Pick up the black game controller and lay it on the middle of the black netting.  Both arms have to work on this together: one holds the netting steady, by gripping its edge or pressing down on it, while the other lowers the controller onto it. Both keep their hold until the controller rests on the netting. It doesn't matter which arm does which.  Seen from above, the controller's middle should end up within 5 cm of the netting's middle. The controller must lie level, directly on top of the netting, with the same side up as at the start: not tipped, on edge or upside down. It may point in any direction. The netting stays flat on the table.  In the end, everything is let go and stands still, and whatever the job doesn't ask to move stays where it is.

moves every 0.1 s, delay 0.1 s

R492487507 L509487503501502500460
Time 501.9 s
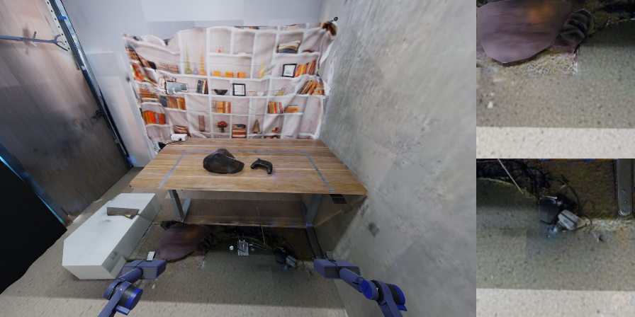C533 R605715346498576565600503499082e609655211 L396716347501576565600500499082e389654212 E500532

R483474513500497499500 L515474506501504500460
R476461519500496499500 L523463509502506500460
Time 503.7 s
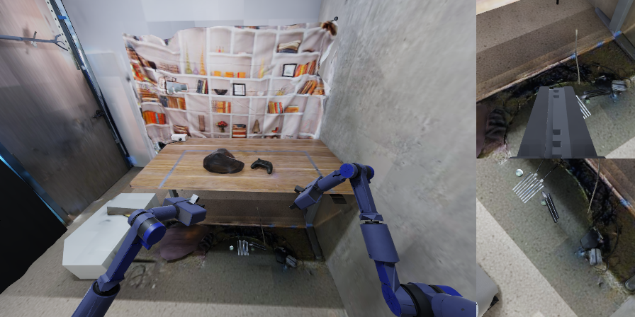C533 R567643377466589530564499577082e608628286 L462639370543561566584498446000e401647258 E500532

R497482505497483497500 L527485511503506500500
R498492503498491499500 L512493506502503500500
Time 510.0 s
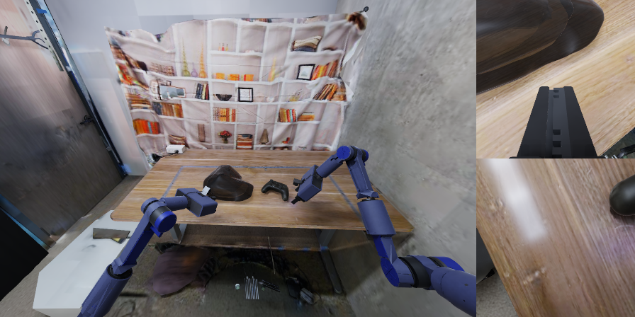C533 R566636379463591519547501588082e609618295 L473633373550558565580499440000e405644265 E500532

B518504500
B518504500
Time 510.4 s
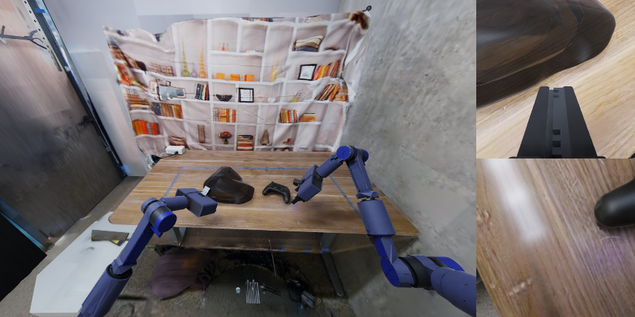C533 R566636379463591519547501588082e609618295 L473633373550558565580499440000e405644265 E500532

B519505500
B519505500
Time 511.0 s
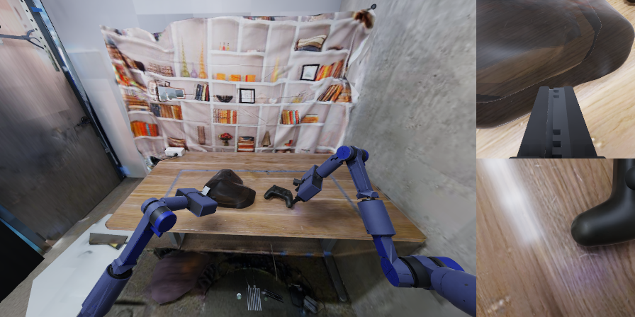C533 R566636379463591519547501588082e609618295 L473633373550558565580499440000e405644265 E500532

B518505500
B518505500
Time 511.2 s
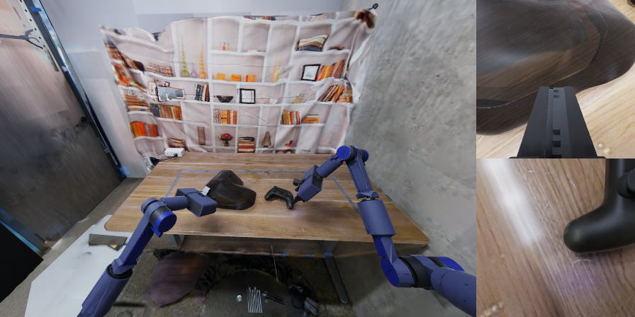C533 R566636379463591519547501588082e609618295 L473633373550558565580499440000e405644265 E500532

B518505500
B518504500
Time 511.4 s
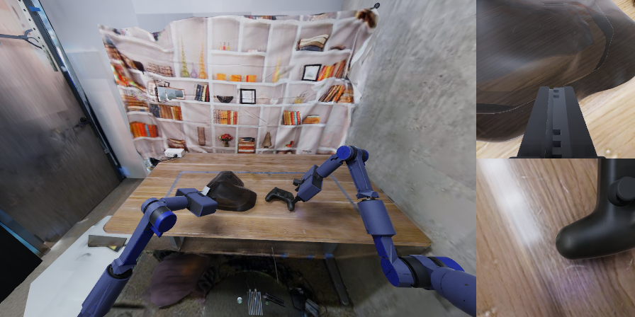C533 R566636379463591519547501588082e609618295 L473633373550558565580499440000e405644265 E500532

B519504500
B519504500
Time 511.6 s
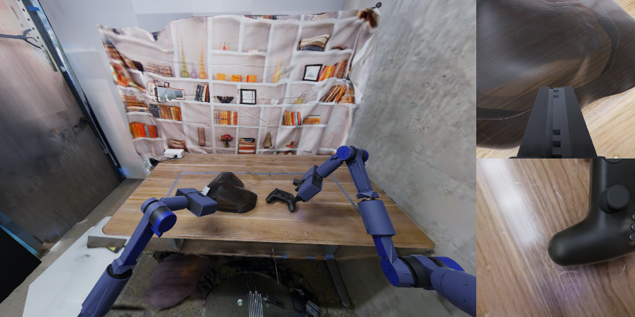C533 R566636379463591519547501588082e609618295 L473633373550558565580499440000e405644265 E500532

B519505500
B518505500
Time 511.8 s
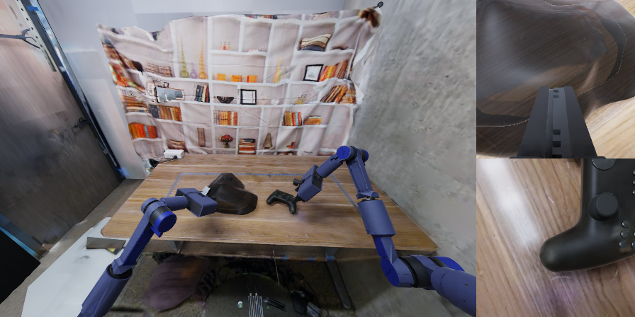C533 R566636379463591519547501588082e609618295 L473633373550558565580499440000e405644265 E500532

B518505500
B518505500
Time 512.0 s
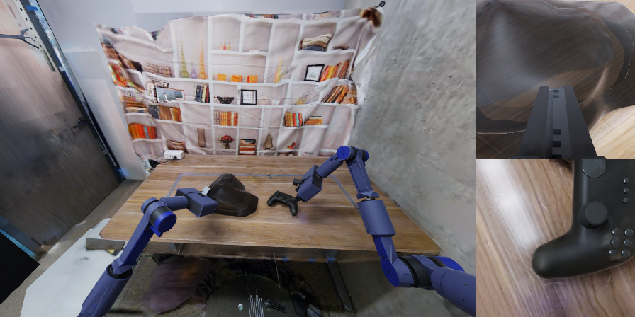C533 R566636379463591519547501588082e609618295 L473633373550558565580499440000e405644265 E500532

B518505500
B518505500
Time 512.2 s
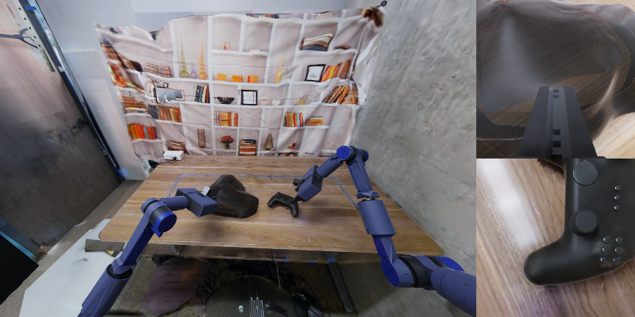C533 R566636379463591519547501588082e609618295 L473633373550558565580499440000e405644265 E500532

B518505500
B518505500
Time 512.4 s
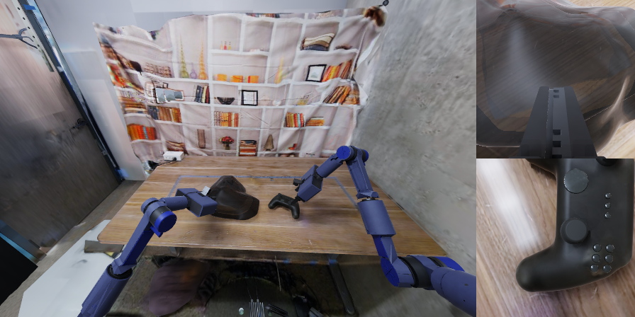C533 R566636379463591519547501588082e609618295 L473633373550558565580499440000e405644265 E500532

B518505500
B518505500
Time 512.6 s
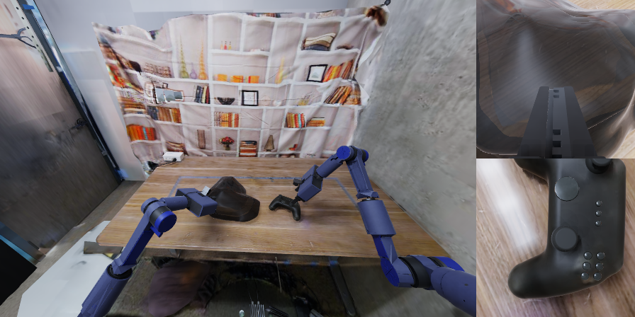C533 R566636379463591519547501588082e609618295 L473633373550558565580499440000e405644265 E500532

B519505500
B519504500
